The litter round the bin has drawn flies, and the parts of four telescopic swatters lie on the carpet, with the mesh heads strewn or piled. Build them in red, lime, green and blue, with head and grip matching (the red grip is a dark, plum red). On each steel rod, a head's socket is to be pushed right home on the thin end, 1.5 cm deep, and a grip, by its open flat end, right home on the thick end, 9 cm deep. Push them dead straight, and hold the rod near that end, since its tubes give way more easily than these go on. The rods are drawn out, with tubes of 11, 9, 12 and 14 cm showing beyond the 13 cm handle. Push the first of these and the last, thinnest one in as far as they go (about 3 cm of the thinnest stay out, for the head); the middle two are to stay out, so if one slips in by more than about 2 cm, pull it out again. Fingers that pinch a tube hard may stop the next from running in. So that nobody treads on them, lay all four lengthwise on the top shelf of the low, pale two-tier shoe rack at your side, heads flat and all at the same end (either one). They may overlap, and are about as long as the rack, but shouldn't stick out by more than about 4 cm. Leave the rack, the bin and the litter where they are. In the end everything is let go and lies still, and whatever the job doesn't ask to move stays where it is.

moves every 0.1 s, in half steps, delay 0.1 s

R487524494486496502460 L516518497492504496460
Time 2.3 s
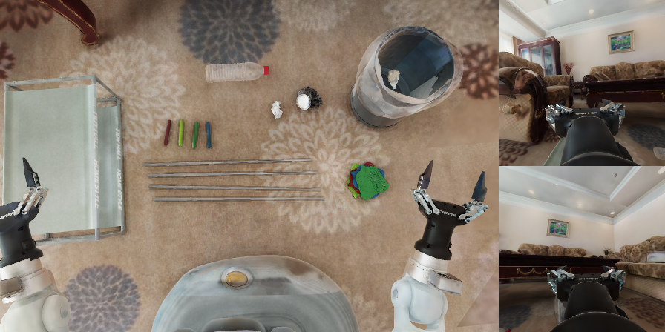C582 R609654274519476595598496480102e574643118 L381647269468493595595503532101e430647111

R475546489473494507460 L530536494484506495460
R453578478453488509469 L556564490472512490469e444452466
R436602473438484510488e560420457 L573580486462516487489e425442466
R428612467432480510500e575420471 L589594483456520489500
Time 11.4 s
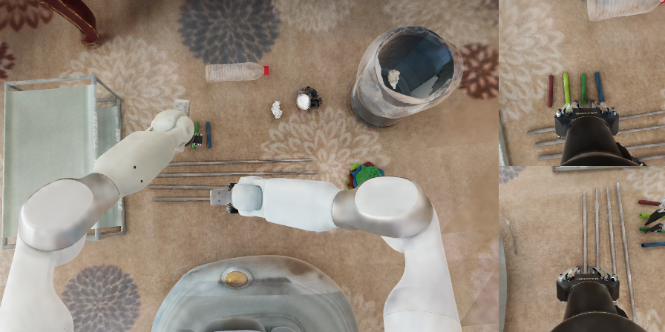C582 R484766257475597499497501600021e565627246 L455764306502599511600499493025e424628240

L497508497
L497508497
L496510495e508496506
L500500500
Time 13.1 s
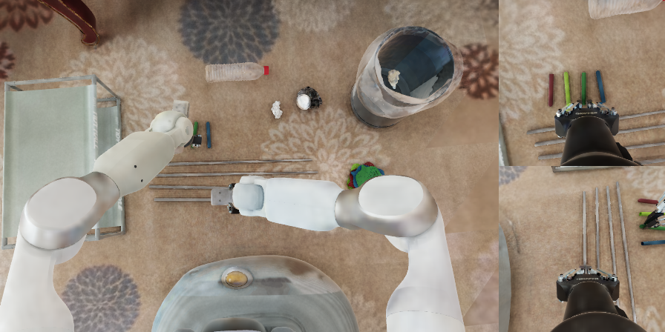C582 R486764256476597498498502600006e567626246 L454765306502599510600499493011e424626241

R567478486 L498478494500502500489e478472511
R572490482 L495454491501506502489
R575496479 L480438465502528506490
R574496482 L470438430501552508490
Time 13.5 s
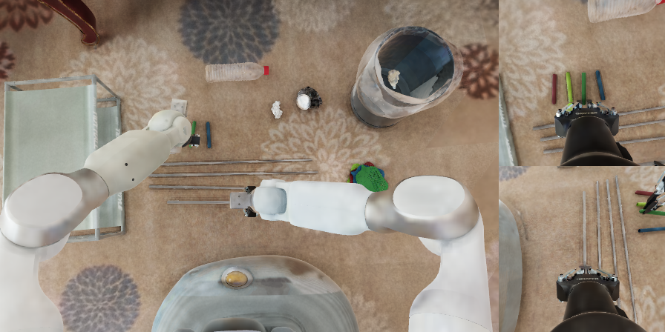C582 R499761254476597498498502600006e579621245 L453759304500599511599501488011e419620242

R570496483 L458466398502566512490
R566496484 L459490387504572511490
R547496489 L455504376504574511490
R529496492 L451500384506572511490
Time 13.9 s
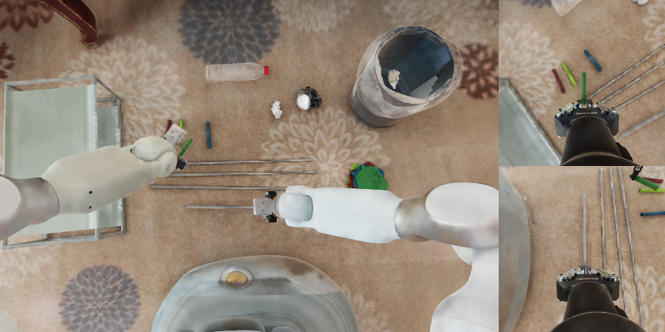C582 R514761250476597498498502600006e589617242 L443753288497599517582512444011e403607241

R506496498 L451500384508572510490
R499496503 L448502382507572508490
R495496504e492490509 L446508381508570506490
R495496504e492490509 L443510386510568505490e459488471
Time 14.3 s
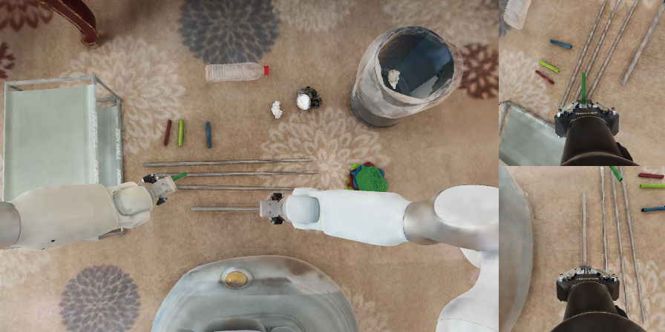C582 R517761249476597498498502600006e591616241 L433753267501597526540523411011e395600238

R494496502 L459528402508556504490e473512477
R492496503 L476544422505542503490
R494498502 L502532455503522501490
L516516480501508502490
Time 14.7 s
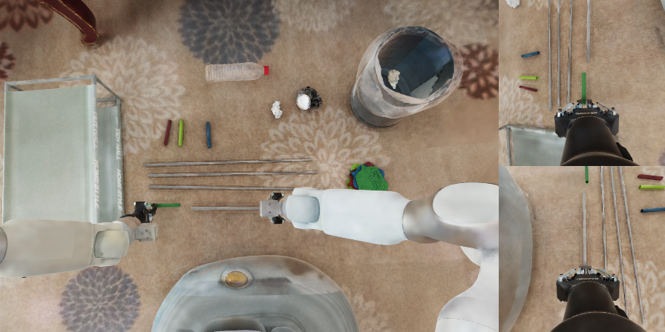C582 R517761250476597498498502600006e590615242 L427758251510595530505530405011e391601234

L518504496
L506502492
L494502494
L494502494
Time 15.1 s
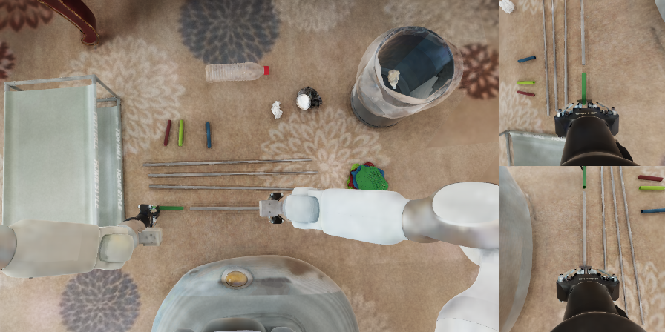C582 R516761250475597498498501600006e590615242 L430759250510595531502531405011e393603235

L494502494
L494502496
L496500495
hold
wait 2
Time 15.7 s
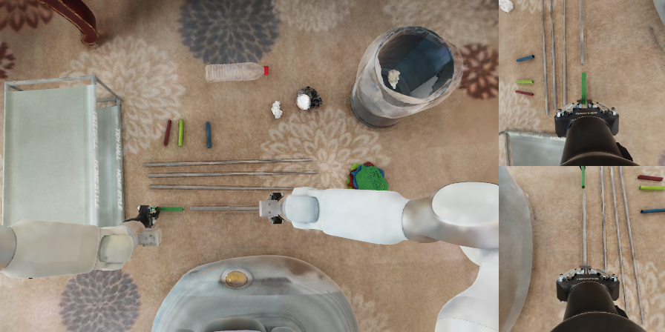C582 R516761250475597498498502600006e590615242 L430759249510595530502530405011e393603235

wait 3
L507500502
L514498504
L520498504
L516498503
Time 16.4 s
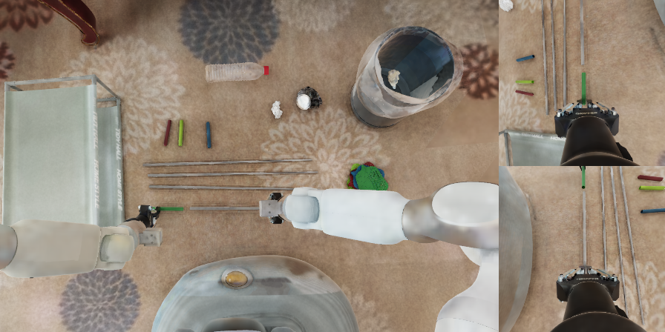C582 R516761250475597498498502600006e590615242 L430759249510595530503530405011e393603235

L516500503
L518500503
L520500502
L514500498
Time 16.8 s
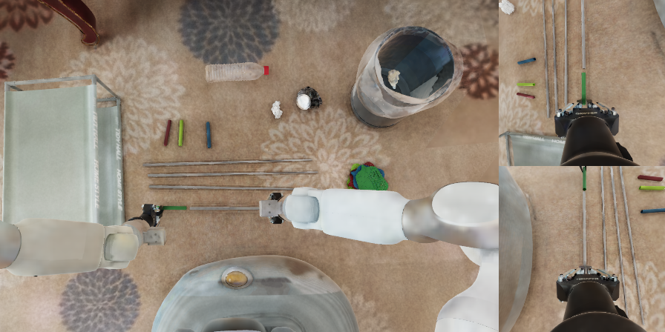C582 R516761250475597498498502600006e590615242 L433759250510595530503530405011e394603236

L512500498
L510502499
L508502499
L506500500
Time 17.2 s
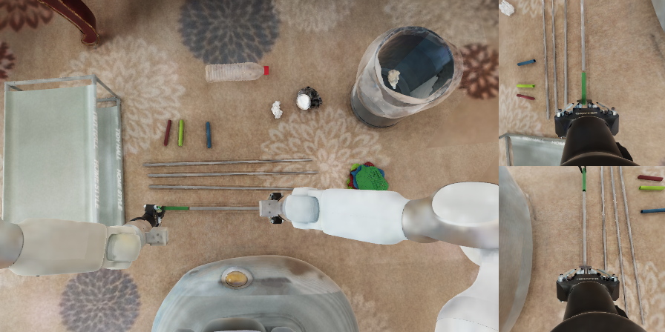C582 R516761250475597498498501600006e590615242 L434759250510595530503530405011e395604236

L504500501
L504500501
hold
hold
hold
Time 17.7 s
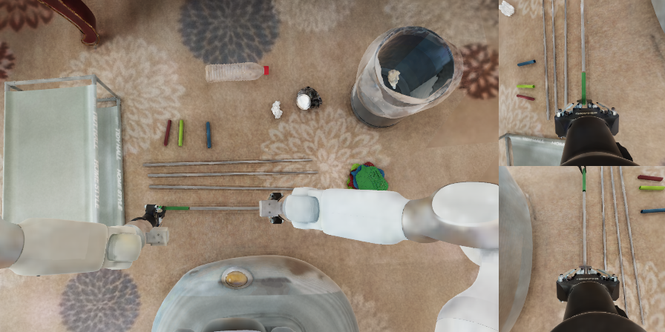C582 R516761250475597498498501600006e590615242 L435759250510595530502530405011e395604236

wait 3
L503500501
hold
L504500501
hold
L504500499
L504500499
L506500498
L506500500
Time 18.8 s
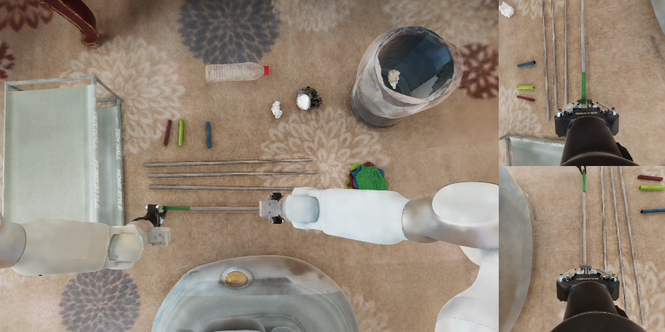C582 R516761250475597498498501600007e590615242 L435759250510595530502530405011e395604237

L508500499
L510500499
L510500499
L511500501
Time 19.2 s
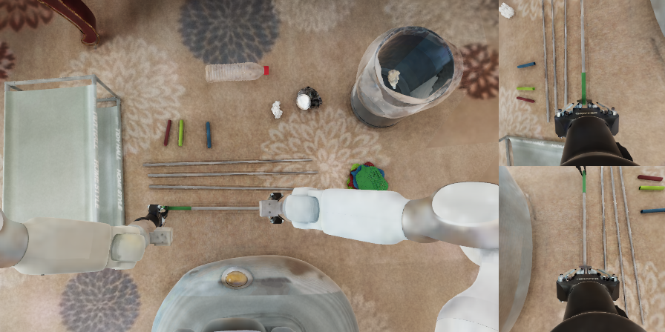C582 R516761250475597498498501600007e590615242 L437759250510595530502530405011e396605237

L509500501
L506500500
L504500499
L504500499
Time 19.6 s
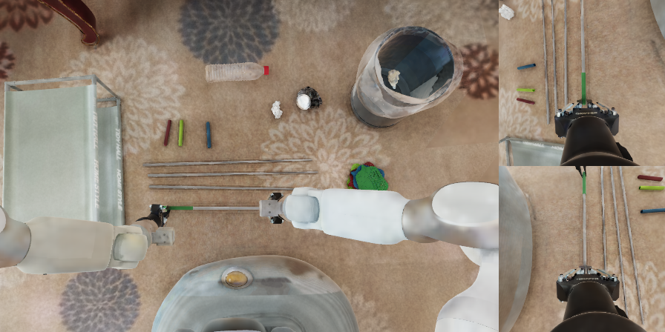C582 R516761250475597498498501600006e590615242 L438759250510595530502530405011e396605237

hold
hold
hold
L517500501
L534500499
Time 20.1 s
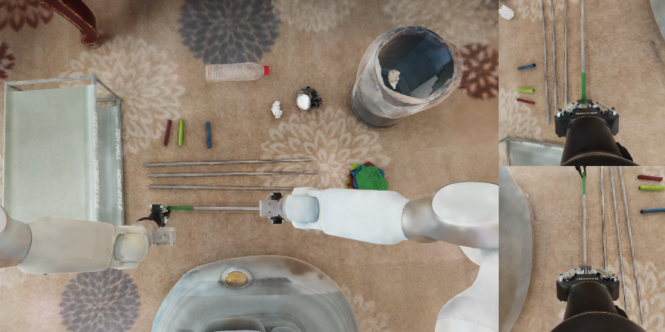C582 R516761250475597498498501600007e590615242 L439759250510595530502530405011e397605238

L557498500
L567498499499498498490
L578500500
L582500500
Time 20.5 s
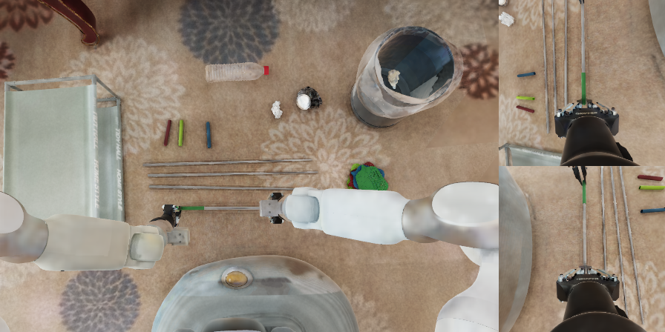C582 R516761250475597498498501600006e590615242 L449759250509595530503530405011e401608239

L557498500e518518503
L553498501e518518503
L564498502
L558498502
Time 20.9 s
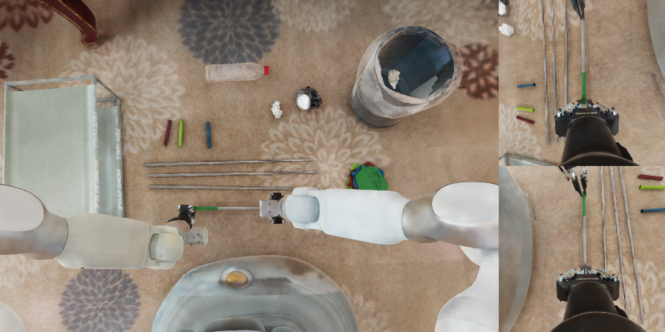C582 R517761250476597498498501600007e590615242 L461759250509595530504530405011e406612241

R498498501 L556498503
L564500502
L558500502
R498496501 L556500503
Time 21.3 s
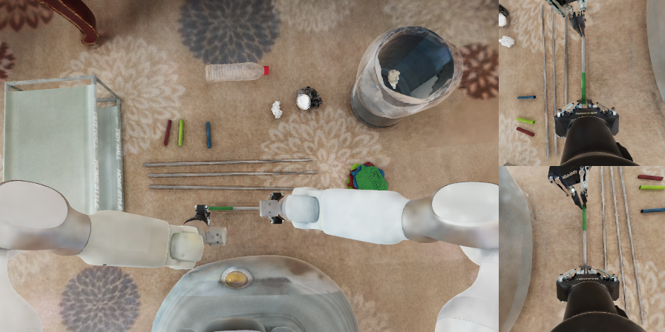C582 R516761249476597498498502600007e590615242 L472759250510595530503530405011e413616242

R499496503e494492508 L560500503e548512512
R496496499e494492508 L562496503e546508512
R481494500 L566494501
R477492499 L564494502
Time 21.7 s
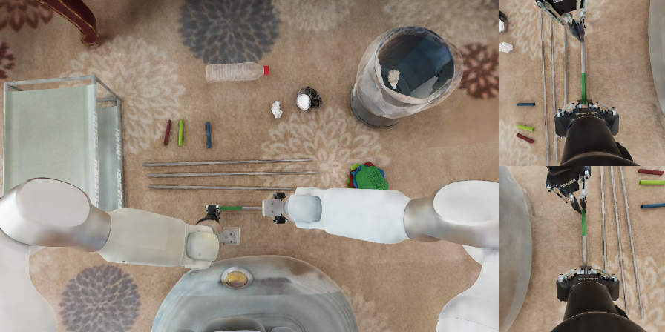C582 R519761250477597498498502600006e590614243 L480760250508595530503530405012e420618244

R485494499 L559494501
R487494498 L544496500
R494496500 L534498501
R496496499 L532498500
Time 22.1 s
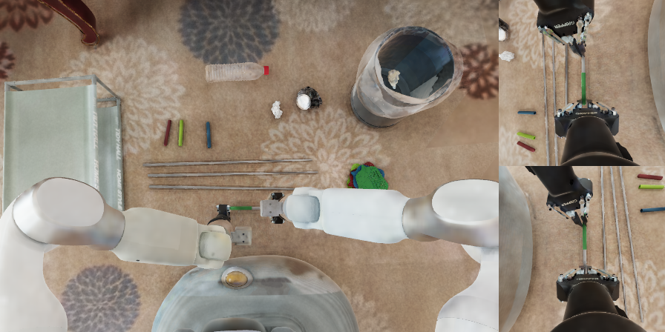C582 R517760250476597498498501600007e590614243 L487759250508595530503530405012e425619244

R493496498 L536496501
R491496499 L540494499
R489496497 L542494499
R487494498 L546492499500500494490
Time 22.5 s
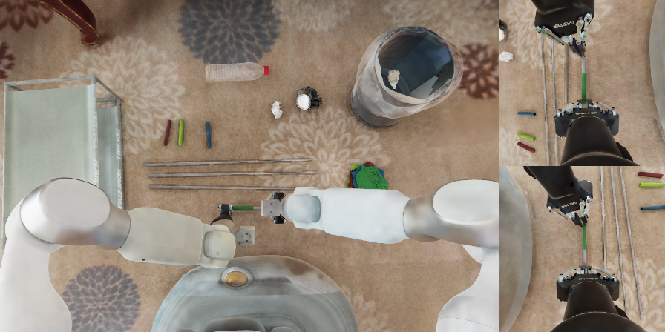C582 R518760250477597498498501600007e590614243 L488760250507595530503530405011e427620244

R485494499 L544492500500500494490e523498505
R483494499 L542490499501502491490e519496506
R480494498 L540490499501502491490
R478494499 L537490498499502492490
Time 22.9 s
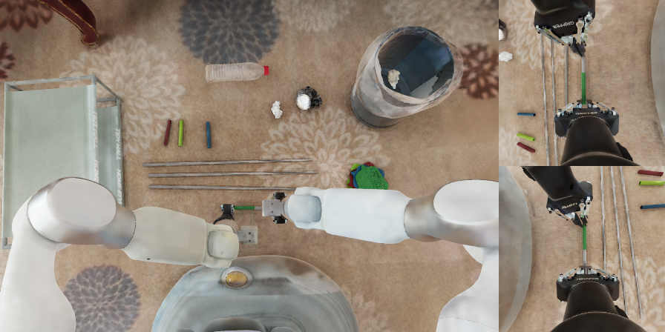C582 R519761250478597498498501600006e590614243 L489760250506595530504530405011e429620245

R478494499 L537490498499502492490
R478494499 L538490500501502491490
R478494499 L538490500501502491490
R478494499 L538490500501502491490
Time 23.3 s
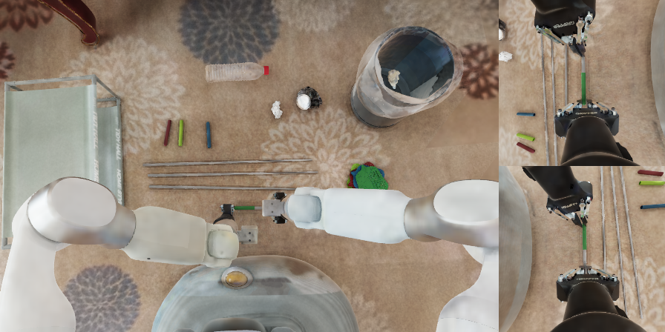C582 R519761250478597498498501600006e590614243 L489760250506595530504530405011e428620245

R478494499 L537490498501502491490
R478494499 L516490499501502491516
R478494497 L495490497499502492516
R482494497 L478490497501502496513
R515504499 L453496503
R515504501 L473486501
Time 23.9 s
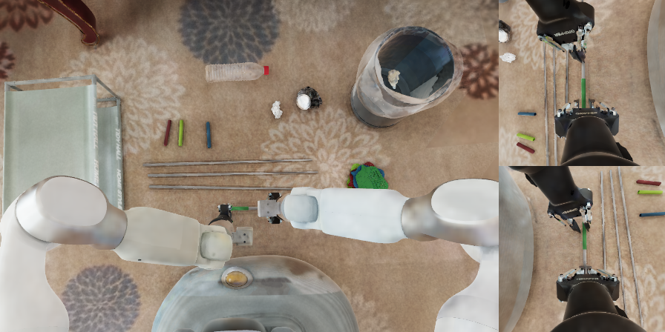C582 R515759250474597498497501600006e589614244 L487759250510595530504530405026e425618245

R509504501 L486476502
R494502502 L490464501491500499500
R479502501 L485456501483500499500
R464508499 L487462511485500499500
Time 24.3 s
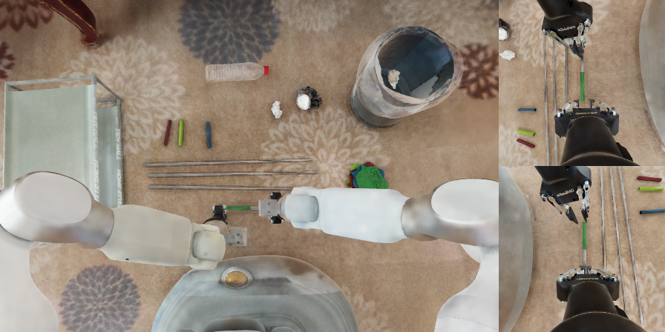C582 R515760250476597498498501600006e589614244 L484754249510596526504525403026e422613246

R461514498 L492478503485500499500
R474522498 L494490502492498501500e508474510
R485526501 L494496508e513484508
R494526500
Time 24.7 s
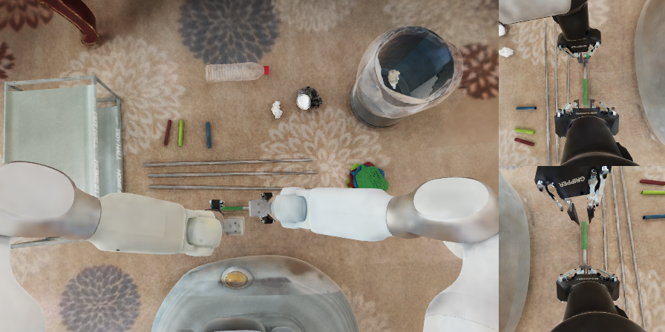C582 R510763250476597498498501600007e584617244 L483749250510598518504517402026e420605249

R496522499 L497500503
R495512497501500502514 L499500504
R497504499501500502514 L497500505
R497502499500500500512
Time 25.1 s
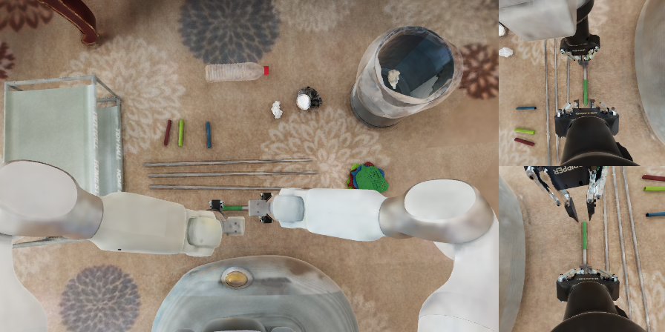C582 R509766250475597498498501600012e583620244 L483749250510598518504518402026e421605249

hold
hold
hold
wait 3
R504476501
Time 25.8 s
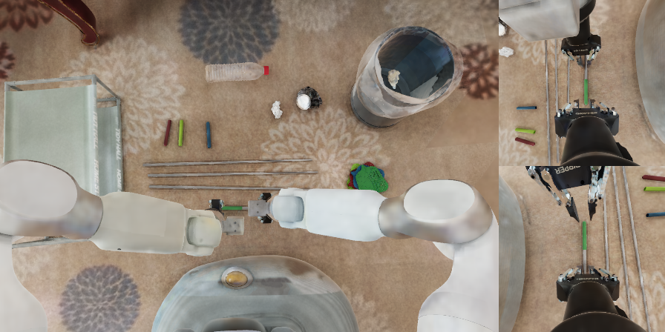C582 R509766250475597498498501600019e583620244 L483749250510598518504518402026e421605249

R509452501
R545436515499516498500 L525502500497502497494
R578432520497530499500 L551504500494502496494
R614454527497538497540 L596508504493502492500
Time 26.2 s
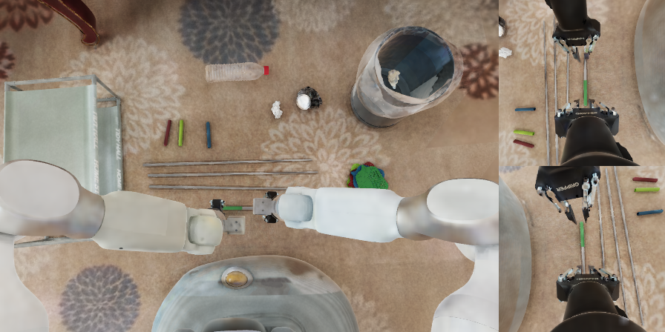C582 R515757251476597499505502600019e590614243 L485750250511598516504516401023e424605249

R626472530496542495540 L623514502488502489500
R635488533496546495540 L638514505487502487500
R637494537496546495540 L641514512489502487500e559552489
R641500538496546495540 L635512508487500487500e555558482
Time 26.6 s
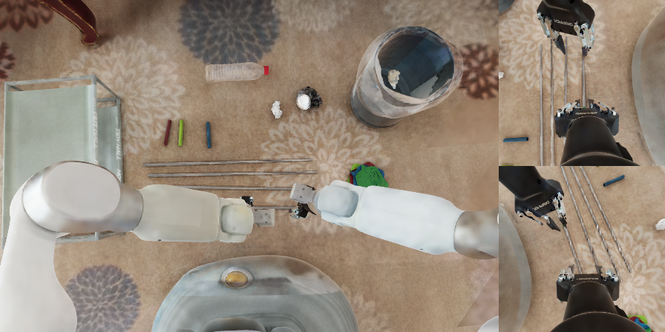C582 R541752257480598503535505593066e607606233 L510752250519598508502507400021e436611250

R640500536494546496528 L625512509488498489500
R642500535494548496513 L592510512493500492500
R643498537497548497500 L559512508496500495500
R644496535495546497500e535492453 L522512503
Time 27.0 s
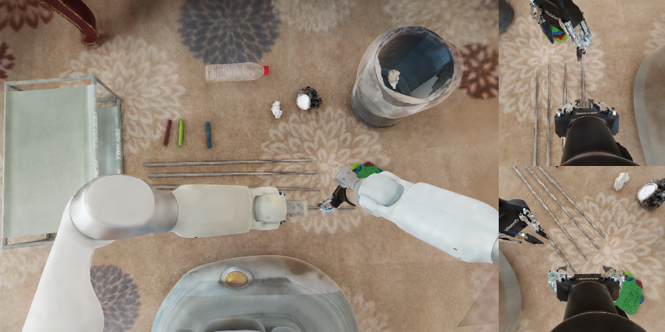C582 R569752264484599504564507576100e616602224 L532754251526597500501500400021e445621246

R647494536493546498500 L509504501
R638492536495546497500
R635490533494542496500
R598492522497530497500
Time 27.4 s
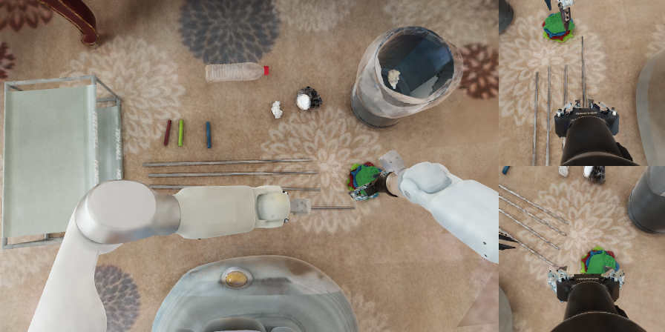C582 R596751270486599504585510552100e621601218 L534755251526597500502500400021e445625244

R570494519499520498500
R531498505498510501500
R514498504
hold
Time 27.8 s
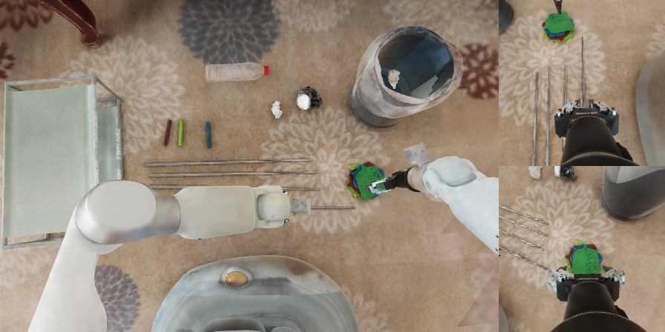C582 R608750273487599505591510541100e622601217 L534755251526597500502499400021e445625244

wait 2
R499506503 L499506498
R497510505 L501512497
R497510505502498499500 L501510497
R497510505 L500510500
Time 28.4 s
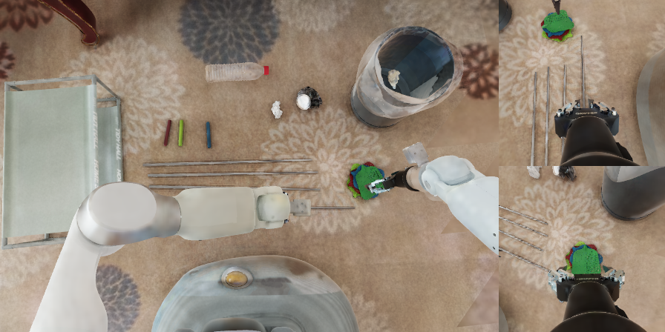C582 R607751273487599505591510541100e621602217 L534756251526597500502499400021e445627243

R499512504 L501510502
R499512504 L500512500
R500512506 L502510499
R498512507500498500500e487504517 L500512500
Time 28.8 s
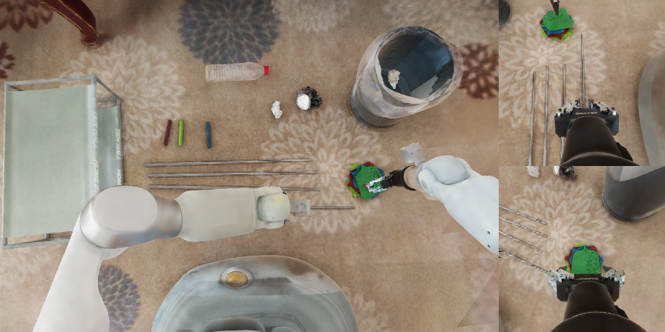C582 R607753274488599505591509541100e620603219 L535758251526597500502499400021e445629241

R496510508e489502516 L499512498
R500510506 L500512500
R502512506502498499500 L502512499
R501512502 L500510500
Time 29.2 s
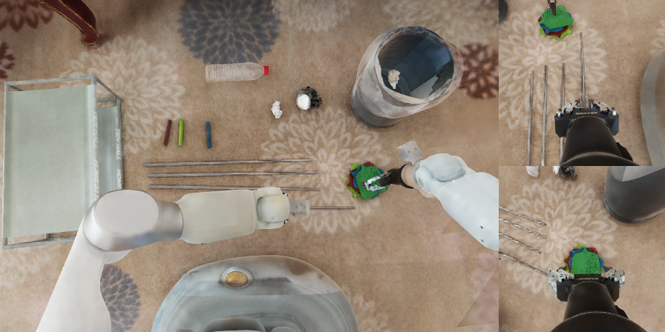C582 R606755276487599505590509542100e618604221 L535761250526597500502499400021e445632240

R500512500 L500510500
R499514504 L501510502
R499514503 L500510500
R499512504500498500500 L499506503
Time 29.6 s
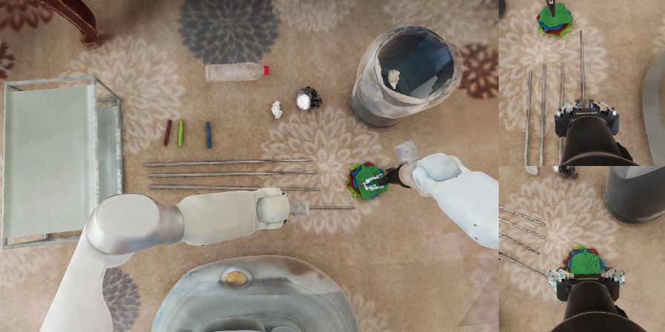C582 R606758277487599505590509543100e616606222 L535763250526597500502499400021e445635238

R499512504 L501502502
R499512504
R501512502502498499500
R499514504
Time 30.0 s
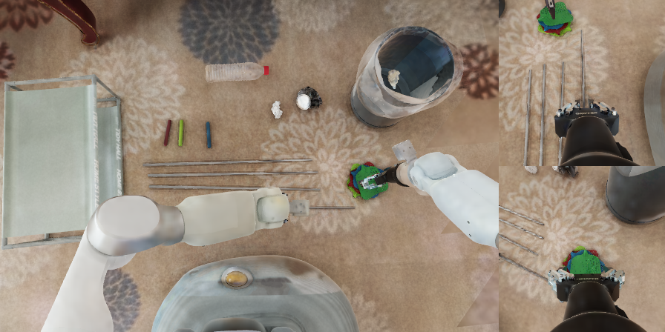C582 R605760278487599506589509544100e615609223 L535763251526597500502499400021e445635237

R499512503
R499512503
R501514504
R501514502
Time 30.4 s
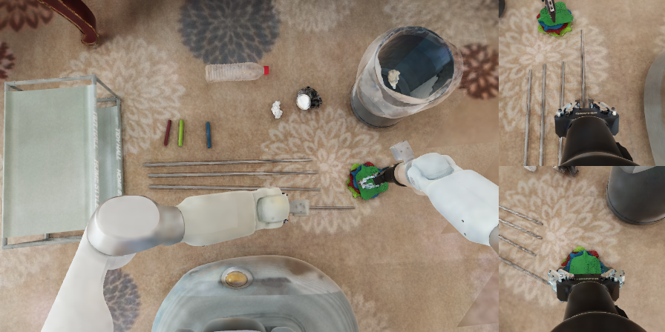C582 R605763278487599506589509544100e613611224 L535763251526597500502499400021e445635237

R501512502
R500514500
R498510501
R498506501
